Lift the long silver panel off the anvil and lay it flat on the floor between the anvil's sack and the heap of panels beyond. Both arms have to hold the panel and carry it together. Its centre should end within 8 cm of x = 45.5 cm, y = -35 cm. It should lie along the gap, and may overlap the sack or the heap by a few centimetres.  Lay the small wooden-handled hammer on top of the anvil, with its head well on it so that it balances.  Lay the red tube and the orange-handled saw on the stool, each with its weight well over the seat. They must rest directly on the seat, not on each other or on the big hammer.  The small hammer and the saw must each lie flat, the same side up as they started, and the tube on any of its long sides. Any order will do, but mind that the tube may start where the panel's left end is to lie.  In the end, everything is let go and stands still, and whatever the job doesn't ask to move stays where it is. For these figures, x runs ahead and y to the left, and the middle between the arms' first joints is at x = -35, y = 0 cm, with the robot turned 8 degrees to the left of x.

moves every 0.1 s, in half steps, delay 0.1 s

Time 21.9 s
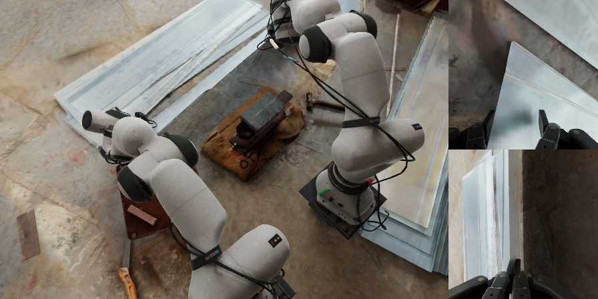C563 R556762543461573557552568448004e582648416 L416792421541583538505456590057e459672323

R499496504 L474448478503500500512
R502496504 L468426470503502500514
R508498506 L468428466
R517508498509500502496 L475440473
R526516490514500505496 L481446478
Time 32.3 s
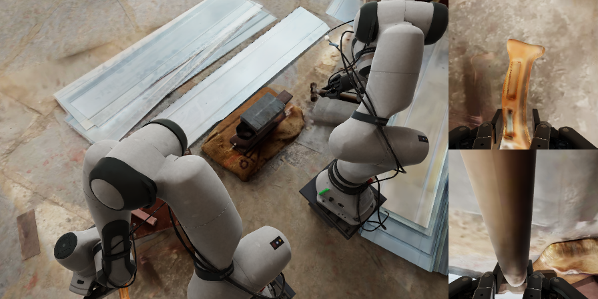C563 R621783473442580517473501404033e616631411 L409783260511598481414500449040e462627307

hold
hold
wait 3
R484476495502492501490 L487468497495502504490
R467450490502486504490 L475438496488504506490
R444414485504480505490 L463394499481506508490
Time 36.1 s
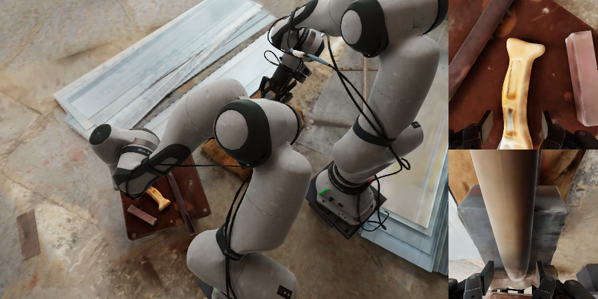C563 R544748426458578453572497431057e591604383 L432754335514598490443500418064e519621323

R499506502 L504498498
R498504503
R498504503
R498504503
R498504503
R498504503
R499504502
R502504501
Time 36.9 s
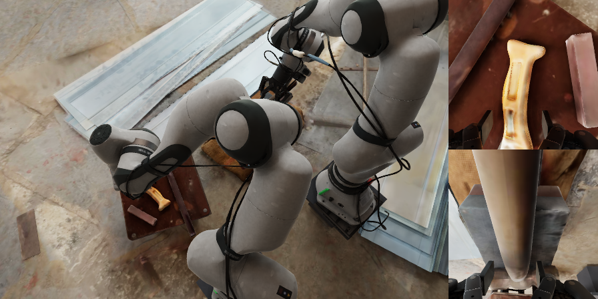C563 R543748427458578454572498431057e591604383 L432754335515598490443500418064e520620322

hold
hold
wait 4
R510474513 L496468502
R522448524 L491438505
R531406529 L493394510
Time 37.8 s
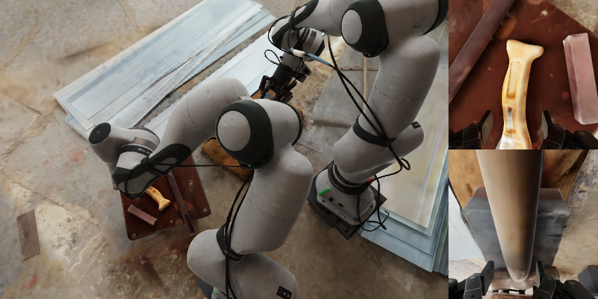C563 R545744430457578454572498430057e592603381 L431748335514599490443500418064e522619320

R532386527 L492378507
R521402516 L498392503e540488480
R514424508 L502418501e538508499
R507470498 L500464500
R504490498 L500490503
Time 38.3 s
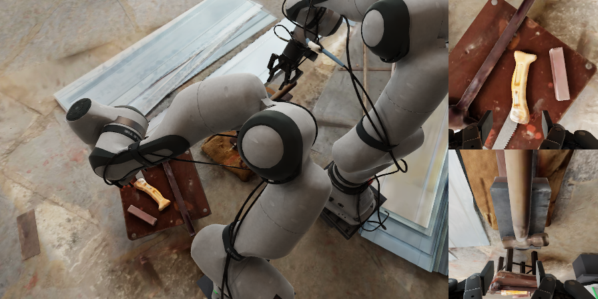C563 R549723434457578454572498430057e598597372 L430725336514598490443500418064e528614314

R502502497 L497504500
L498502503
L498502506
L499502504
hold
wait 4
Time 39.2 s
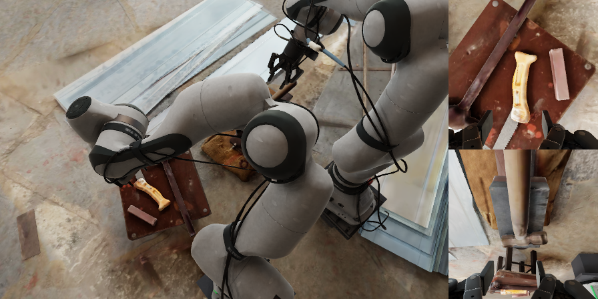C563 R550723434458578454572498431057e598597372 L430725336515598490443500418064e529614315

hold
hold
hold
hold
hold
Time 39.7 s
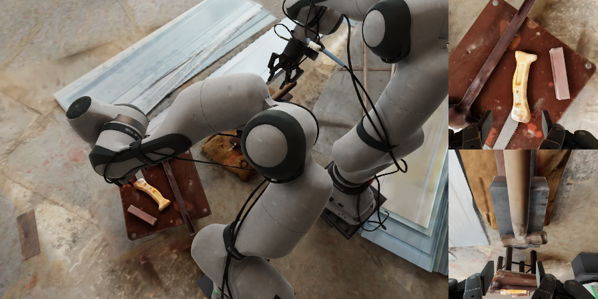C563 R550723434458578454572498431057e598597372 L430725336515598490443500418064e529614315

hold
hold
hold
hold
hold
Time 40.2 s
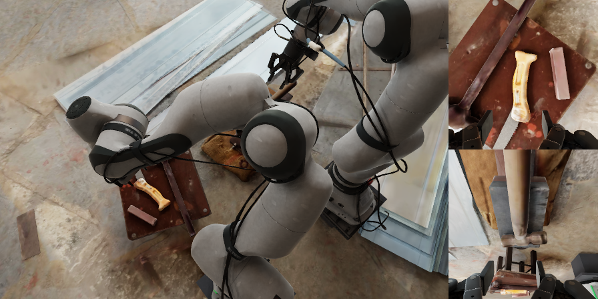C563 R550723434458578454572498431057e598597372 L430725336515598490443500418064e529614315

hold
hold
hold
hold
hold
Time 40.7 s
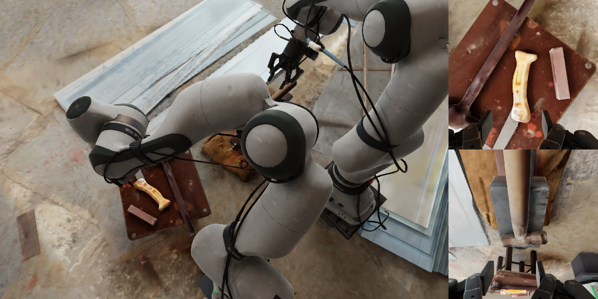C563 R550723434458578454572498431057e598597372 L430725336515598490443500418064e529614315

done
